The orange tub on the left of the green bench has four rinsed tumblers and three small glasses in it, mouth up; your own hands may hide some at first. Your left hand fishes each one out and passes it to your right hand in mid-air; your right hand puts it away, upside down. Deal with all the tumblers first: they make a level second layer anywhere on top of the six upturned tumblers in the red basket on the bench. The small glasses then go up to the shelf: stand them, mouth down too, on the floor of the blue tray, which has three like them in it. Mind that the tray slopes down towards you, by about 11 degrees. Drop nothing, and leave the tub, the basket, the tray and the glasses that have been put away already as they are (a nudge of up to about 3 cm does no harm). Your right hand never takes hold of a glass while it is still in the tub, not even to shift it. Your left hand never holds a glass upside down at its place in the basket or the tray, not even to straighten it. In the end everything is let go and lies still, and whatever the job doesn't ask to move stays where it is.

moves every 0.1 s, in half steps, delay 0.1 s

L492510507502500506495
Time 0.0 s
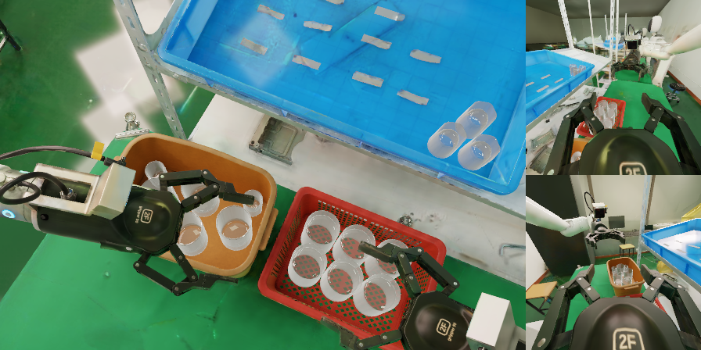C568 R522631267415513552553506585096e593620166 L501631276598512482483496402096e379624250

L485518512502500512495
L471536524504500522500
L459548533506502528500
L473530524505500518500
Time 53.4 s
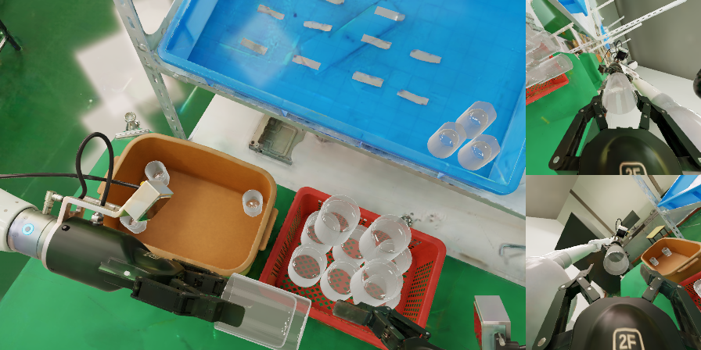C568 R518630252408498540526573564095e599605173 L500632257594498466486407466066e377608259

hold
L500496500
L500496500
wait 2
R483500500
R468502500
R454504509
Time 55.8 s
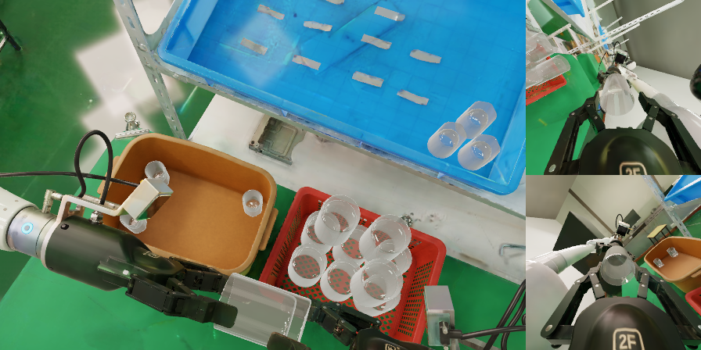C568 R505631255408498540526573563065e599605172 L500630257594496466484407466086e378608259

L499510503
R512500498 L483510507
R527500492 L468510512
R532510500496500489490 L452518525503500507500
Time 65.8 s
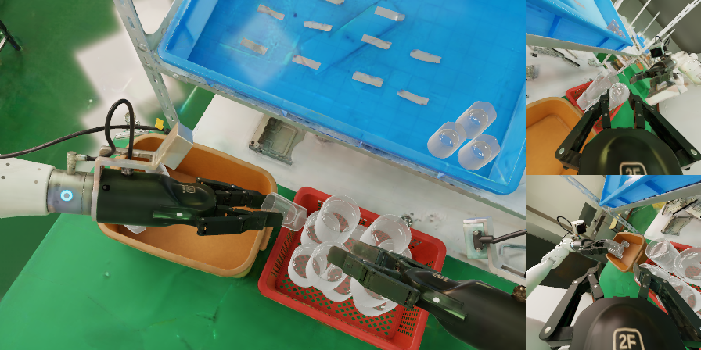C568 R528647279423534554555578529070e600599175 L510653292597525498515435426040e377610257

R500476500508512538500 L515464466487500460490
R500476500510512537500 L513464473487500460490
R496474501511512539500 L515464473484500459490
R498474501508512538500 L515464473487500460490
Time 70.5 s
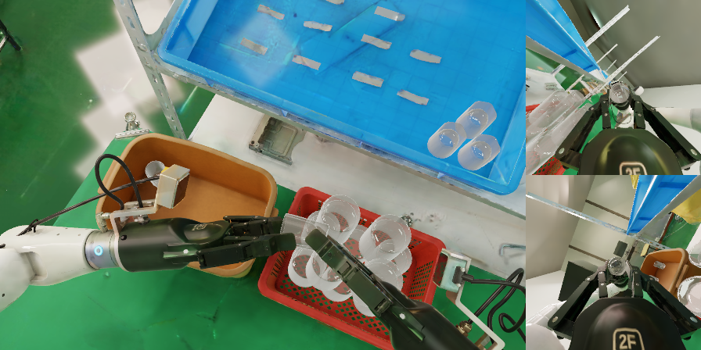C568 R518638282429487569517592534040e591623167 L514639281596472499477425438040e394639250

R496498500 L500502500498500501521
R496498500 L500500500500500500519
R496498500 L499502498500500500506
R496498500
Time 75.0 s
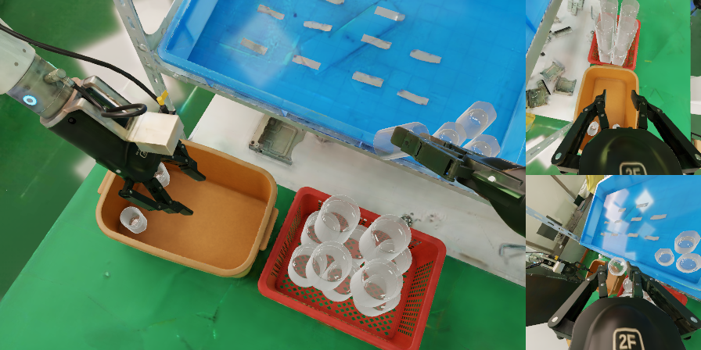C568 R548620308458559569586551509040e597568185 L475667304553582479474493404056e408580279

R520490524497504475490 L462534534523522521500
R523488525497506475490 L461534537525522520500
R522488528497506475490 L463532538525524520500
R520488529497506475490 L463532538524522523500
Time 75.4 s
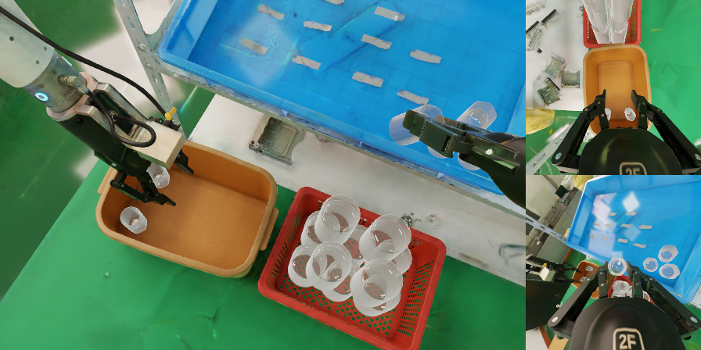C568 R552619313472567569593535504040e592558192 L467675310538592486458504409056e412576280

R522488528497506475490 L467528536525522525500
R522488530495504476490 L469526536525522525500
R523488532495504476490 L470524538525520525500
R522490534497504475490 L471522535523520525500e523468498
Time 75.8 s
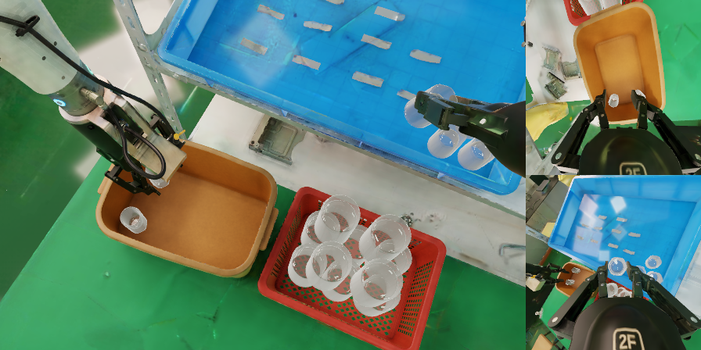C568 R556617319486573567598519500040e584550200 L460681317519598498443509418056e414572280

R523492538497506475490 L474520534522520528500e534470500
R525494542495506476490 L477520535522520528500
R528500551495504476490e442496566 L477524535522520528500
R531506557496504478490e443510567 L474524534521518531500
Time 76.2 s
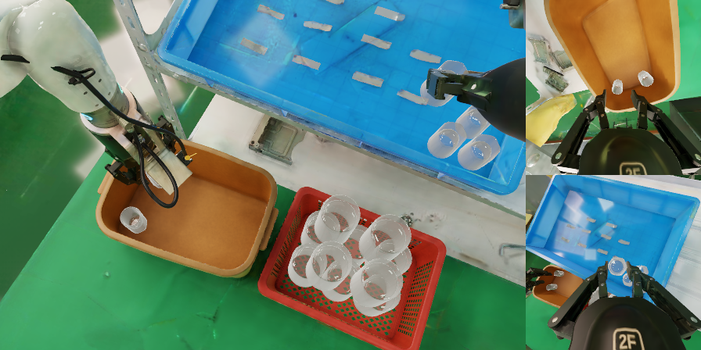C568 R561615327502576565600501496040e574544210 L454686324500599512431509428056e419568280

R527520552496504484490 L477528530519518527500
R519522544499502492490 L480530527517516521500
R518522536498502494490 L480528521514514518500
R512512521 L492514512506508510500
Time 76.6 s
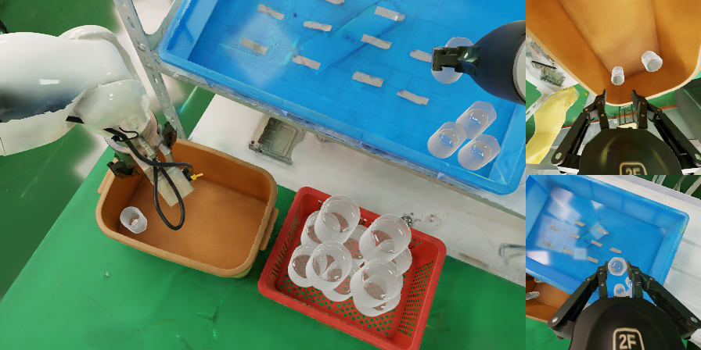C568 R566618337510576564599491495040e565547221 L448691331485596525422504437056e427568280

R502510512 L496516506502504506500
R505510507 L494520507504502505500
R503510507 L495522504504504505500e500524506
R504506509 L497518503503504503500e498522505
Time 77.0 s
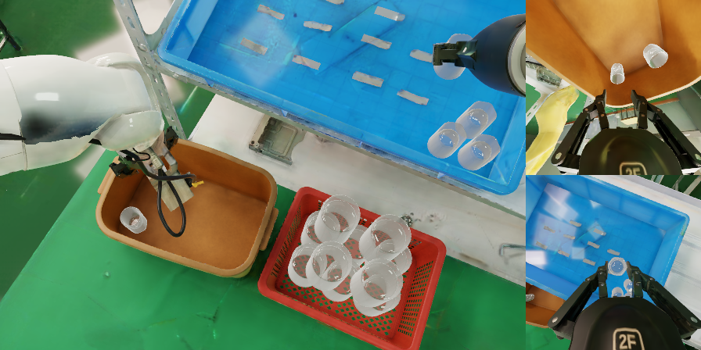C568 R567620339512577563599490494040e562549224 L447694332481594529420502440056e430570281

R503506507 L494516502
R501506508 L493514503501502504500
R501504508 L495514504
R500504506 L498514505503502503500
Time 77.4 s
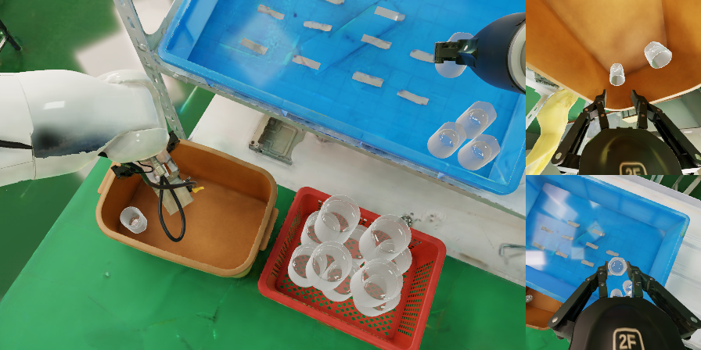C568 R568621340512577563599489494040e562550225 L446697333479593531419501442056e430573282

R500504504 L499508503
R497504503 L500504500e494510502
R497502503 Le494508502
hold
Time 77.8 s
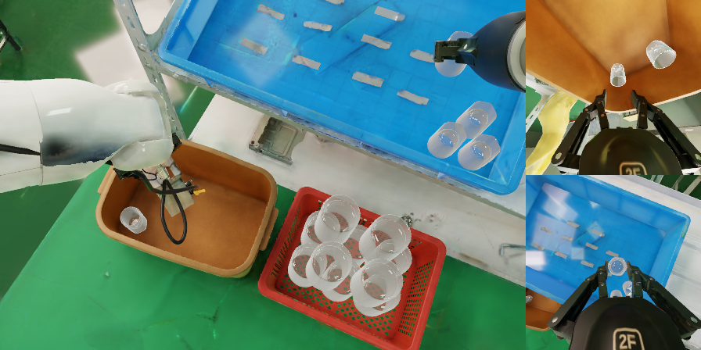C568 R568621341512577563599489494040e561550226 L447699334479592532418501443056e431575282

hold
hold
hold
hold
hold
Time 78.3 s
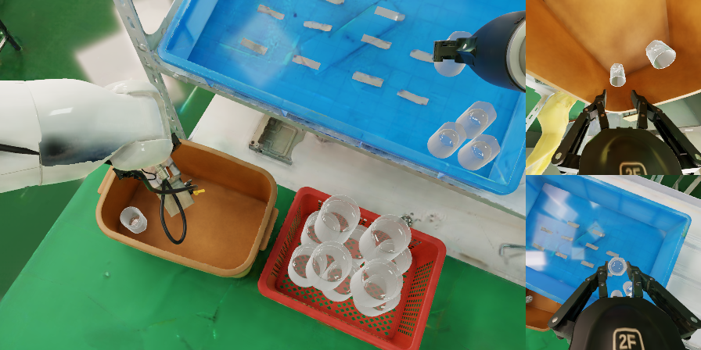C568 R568621341512577563599490494040e561550226 L446699334478592532418501443056e430575282

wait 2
R500514496 L501502497497504497500
R499530492 L503506497492508495500
R510550494 L506518498488512492500
R516558502 L509530496485516489500
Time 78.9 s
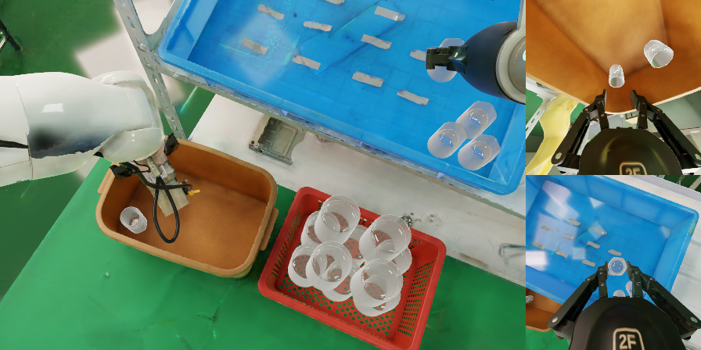C568 R567625341511577563599490494039e563552225 L446700333482594529415500447056e428576282

R513556506 L504550494488510492500
R511546506 L503560497494502496500
R510532505 L504552494
R511526502 L506536500
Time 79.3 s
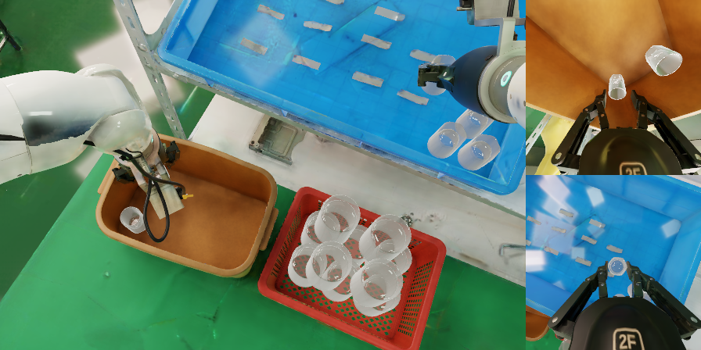C568 R568635342511577563599490494039e566556226 L446709333487596524412500452056e425582283

R509512501500500500521 L507518502502502499460
R506506498500500500521e510510498 L504506500502502499460e496512500
R506502498500502500519 L504500499500500500460
R507504495499502498506 L499502498498500501461
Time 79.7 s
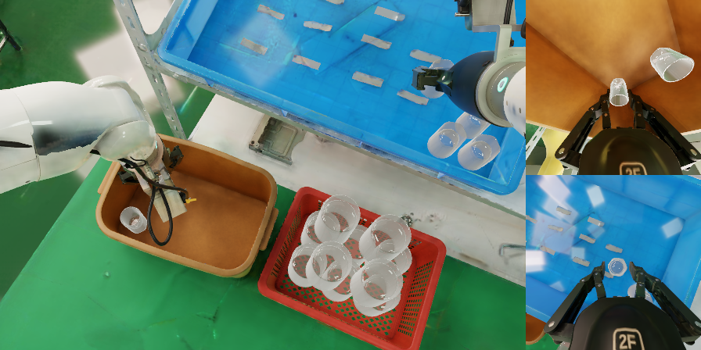C568 R568637343511576564599490495056e567558226 L447713333488596524412501453040e425585283

R505502496 L502500499500500500461
R503502497 L504500499500500500461
R506500498 L504500499
R503486497 L504484499
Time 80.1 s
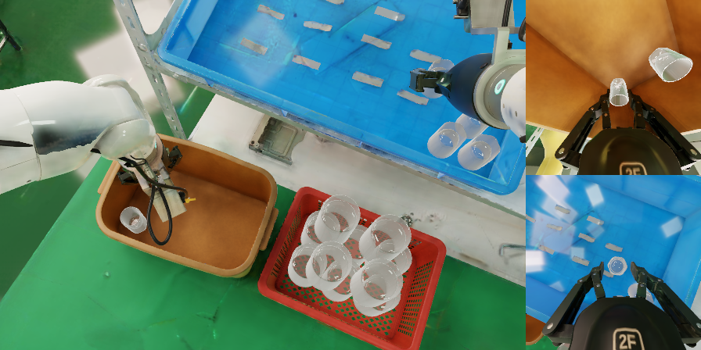C568 R568638342511577563599490494059e567558226 L447713333488596524412501452040e425585283

R502470495 L503470497
R497444493 L504442500
R493428488 L502422499
R488408479501498504500 L507400497500500496490
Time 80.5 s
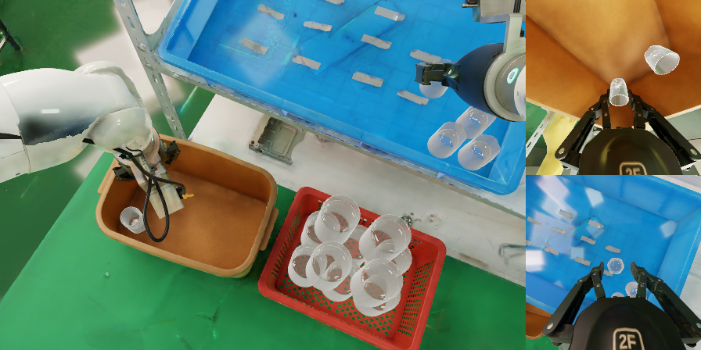C568 R568631341512577563599490494059e566555225 L447705333487596524412500453040e423580282

R483402472503498507500 L513392490497500493490
R482432466506498515511 L522408485495500487490
R481468462508498521511 L532430477491498482490
R483486457509498522508 L531440471489500478490
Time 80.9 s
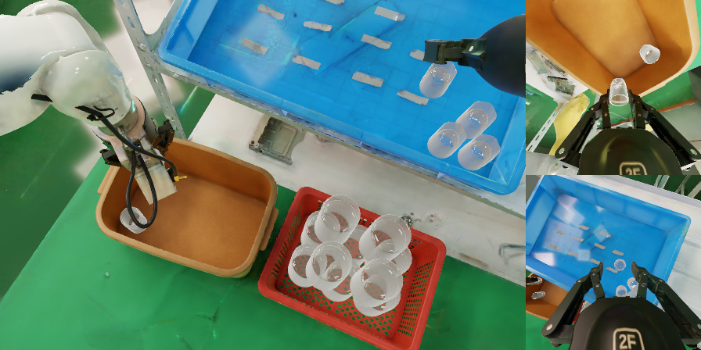C568 R564615336504575566600497496065e569549219 L450686330494598521412505453040e419570280

R482492460510494526500e579532437 L540444470488500475490e457488489
R482506460511494528500e580550437 L543450466487498473490
R492514469508496521500 L536466471489498478490
R488518468509494522500 L538468470488500475490
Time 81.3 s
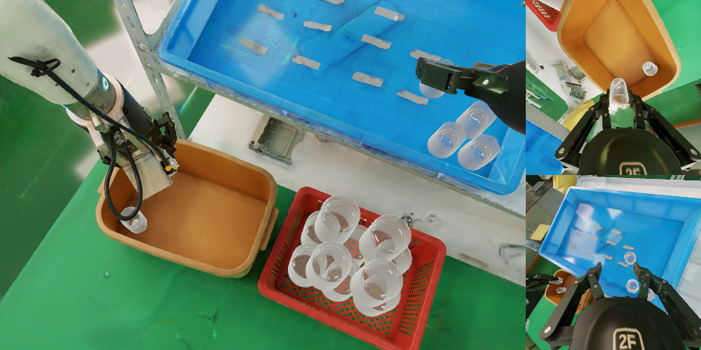C568 R559615328489570571599515500069e584555206 L458675324511599513414516452040e411567278

R479520463510494531500 L546464463486500469490
R495520470506498521500 L531476475489498478490
R489514472508494521500 L532480472489498478490
R475514464511490528500 L546474463484500470490
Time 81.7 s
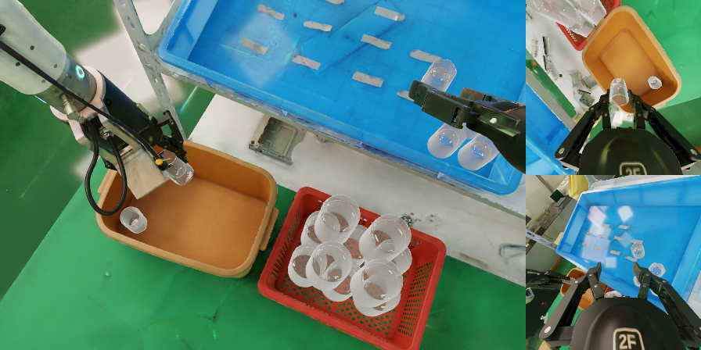C568 R556618322475562574595531507069e593566195 L466670318528596505417527450040e405569276

R482524453509492535500 L550468457482500464490
R477518453512492536500 L552468456482498464490e467522492
R475514452512492536500 L552468456482498464490e469524491
R472514449511490534500 L551466461482498464490
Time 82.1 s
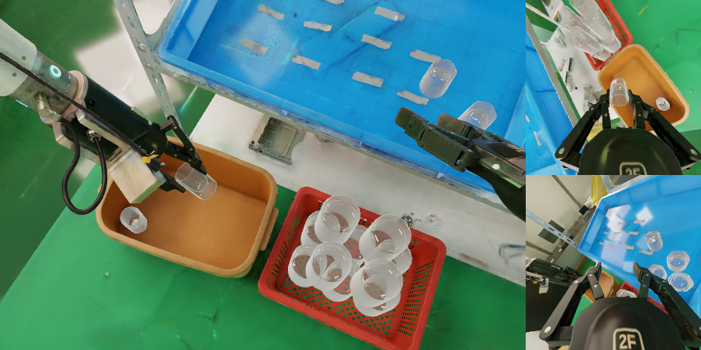C568 R550621313456547576585550518069e600581183 L476664309550586494425540447040e398574275

R469514448513492534500 L549468461482498464490
R469516448514494535500 L550466457482500466490
R463518444514494535500 L550466457482500466490
R463520444514496535500 L552466456482500464490
